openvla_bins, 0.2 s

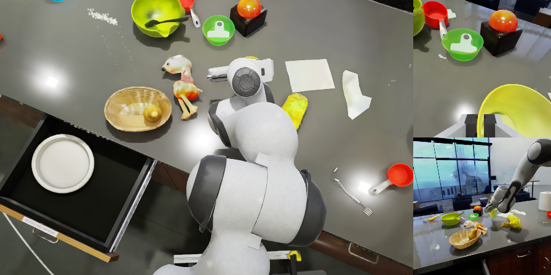R 109 -227 999, 5 -33 94, 99 -11 -9, 6. Camera 1004, 0 -31 -95

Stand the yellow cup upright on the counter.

127 135 149 128 127 128 0
